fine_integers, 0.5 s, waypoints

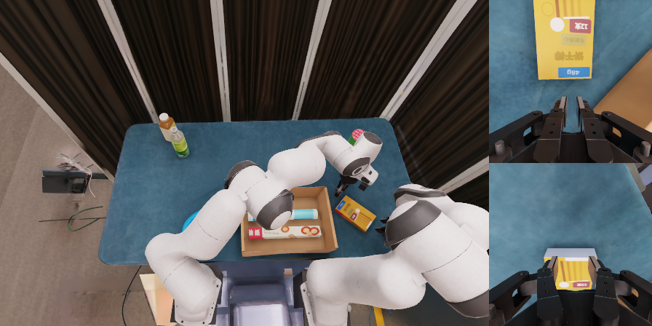R 243 -488 77, 22 28 -93, -79 62 0, 38. L 379 -329 75, -24 10 -97, -76 61 25, 13. Camera -93 49 1205, 47 3 -88, 5 -100 -1
24254,-48842,7682,-12290,25203,2240,3828,37904,-32926,7491,12919,-26602,-2946,1298

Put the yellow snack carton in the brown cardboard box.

24000,-49293,6648,-12122,25149,2279,3858,37835,-32957,7079,12890,-26593,-2902,1309
